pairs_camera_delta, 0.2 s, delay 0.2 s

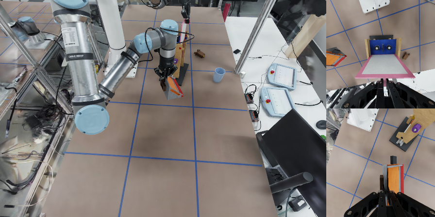R 12 -169 965, -5 59 81, 95 -23 23, 7. L 157 -558 1070, 26 65 72, 33 -76 56, 9. Camera 1008, 0 -58 -82

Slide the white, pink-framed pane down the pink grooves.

R: position x=+0 y=+0 z=+0 grip=-7 | L: position x=+0 y=+4 z=+4 rotation rx=+0.3 ry=-0.2 rz=+0.0 grip=-9
